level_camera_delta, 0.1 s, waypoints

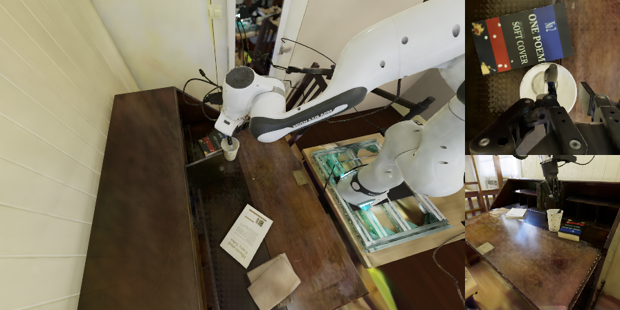R 8 569 464, -4 96 27, 96 -3 26, 32. Camera 746, 1 85 52, 100 -1 0

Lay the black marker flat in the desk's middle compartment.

R480499502500497503499
